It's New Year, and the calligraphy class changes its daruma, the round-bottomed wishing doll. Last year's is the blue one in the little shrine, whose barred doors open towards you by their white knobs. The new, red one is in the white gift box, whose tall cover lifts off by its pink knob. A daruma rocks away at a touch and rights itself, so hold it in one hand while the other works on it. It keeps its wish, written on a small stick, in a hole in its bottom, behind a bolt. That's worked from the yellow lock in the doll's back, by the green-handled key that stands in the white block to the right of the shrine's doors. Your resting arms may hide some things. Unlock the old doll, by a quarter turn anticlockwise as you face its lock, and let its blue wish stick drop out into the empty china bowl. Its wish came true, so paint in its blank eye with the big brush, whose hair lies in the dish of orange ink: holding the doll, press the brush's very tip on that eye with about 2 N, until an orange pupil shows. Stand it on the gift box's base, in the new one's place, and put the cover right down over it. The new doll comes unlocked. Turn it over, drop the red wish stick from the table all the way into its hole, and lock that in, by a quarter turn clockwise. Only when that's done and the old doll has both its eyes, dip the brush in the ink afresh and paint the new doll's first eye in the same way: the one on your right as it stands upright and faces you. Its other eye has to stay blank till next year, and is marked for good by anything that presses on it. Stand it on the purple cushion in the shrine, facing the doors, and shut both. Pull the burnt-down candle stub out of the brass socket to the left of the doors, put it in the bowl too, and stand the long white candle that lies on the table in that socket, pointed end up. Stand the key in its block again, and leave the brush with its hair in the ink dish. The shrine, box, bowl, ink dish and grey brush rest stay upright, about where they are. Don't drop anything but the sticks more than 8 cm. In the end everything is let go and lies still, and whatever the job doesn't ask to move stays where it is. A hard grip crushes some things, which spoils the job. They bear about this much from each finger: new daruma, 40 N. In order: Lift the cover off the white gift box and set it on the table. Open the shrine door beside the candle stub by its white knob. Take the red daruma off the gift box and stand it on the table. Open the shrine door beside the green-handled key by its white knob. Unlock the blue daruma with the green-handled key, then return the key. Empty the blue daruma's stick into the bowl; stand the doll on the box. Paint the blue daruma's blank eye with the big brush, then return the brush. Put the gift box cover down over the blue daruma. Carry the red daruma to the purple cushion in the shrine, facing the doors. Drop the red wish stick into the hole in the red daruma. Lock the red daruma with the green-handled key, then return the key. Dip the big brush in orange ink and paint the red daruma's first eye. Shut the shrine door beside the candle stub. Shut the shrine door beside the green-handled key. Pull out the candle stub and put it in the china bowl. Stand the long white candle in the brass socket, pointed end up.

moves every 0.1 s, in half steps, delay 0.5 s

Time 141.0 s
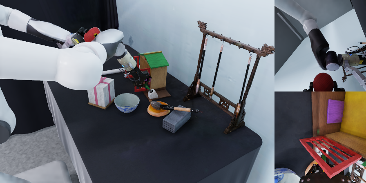C533 R512637477551584519578445530008e460566388 L454582489566468432554583514056e339569531

R487480472513476477493
R488482468513476477493
R486484469515476478493
R488484468515476478493
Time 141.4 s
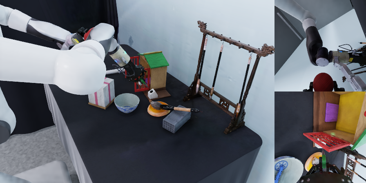C533 R507628474556578528570437533008e464565377 L454582489566468432554583514056e339569531

R486486467513476477493
R488484468513476477493
R486484467513476477493
R489484466513478477493
